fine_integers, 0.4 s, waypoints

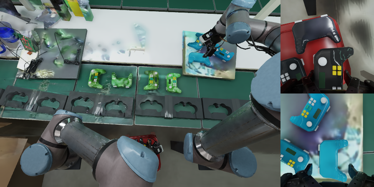R 595 -400 119, 1 4 -100, -99 14 0, 88. L 7 -58 -247, 15 -2 -99, 97 -21 15, 73. Camera 85 0 757, 33 0 -94, 0 -100 0
59515,-40006,11930,-20410,23457,438,8758,700,-5825,-24693,23508,19063,1579,7259

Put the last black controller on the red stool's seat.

59518,-40009,11936,-20425,23453,453,8741,1110,-5886,-27814,23514,19068,1576,3216
